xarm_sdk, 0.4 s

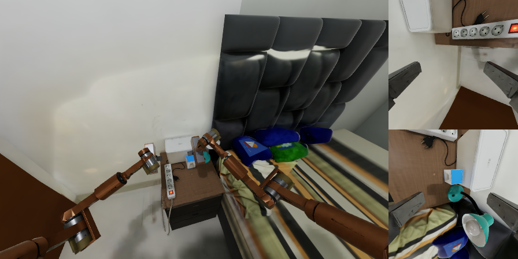R 719 -21 283, 50 11 -86, 84 20 51, 84. L 664 235 284, 49 11 -86, -84 -19 -51, 84. Base. Camera 161 2 938, 78 -2 -62, -2 -100 1
right.set_servo_cartesian([719.4, -20.9, 283.3, 149.5, 0.5, 102.9])
right.set_gripper_position(848)
left.set_servo_cartesian([664.0, 234.9, 284.2, -149.6, 0.1, -77.2])
left.set_gripper_position(849)
base.move(0.0, 0.0, 0.0)

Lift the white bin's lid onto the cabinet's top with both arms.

right.set_servo_cartesian([719.6, -20.9, 283.5, 149.5, 0.5, 102.8])
left.set_servo_cartesian([664.0, 234.9, 284.3, -149.6, 0.0, -77.2])
base.move(20.0, 0.1, -0.1)
